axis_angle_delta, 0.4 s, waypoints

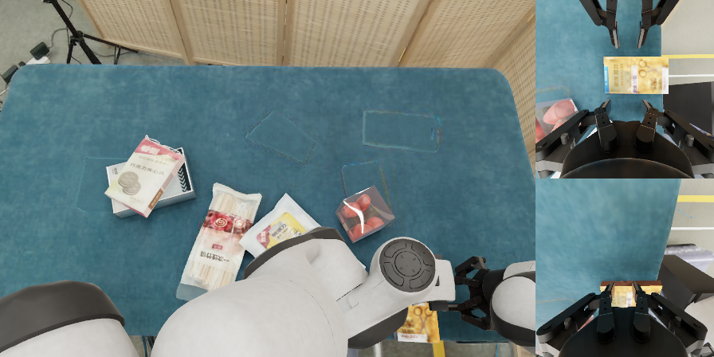R 285 -402 53, 0 32 -95, -100 2 0, 36. L 292 -270 56, -1 -23 -97, -100 2 0, 60. Camera 223 -21 844, 37 1 -93, 3 -100 0

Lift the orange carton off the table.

right position: 0.0 0.0 0.0; rotation: 0.15 0.48 -0.86 0.1; gripper: 3.6
left position: -0.2 -0.5 -0.3; rotation: 0.04 -0.04 1.00 0.4; gripper: 6.0
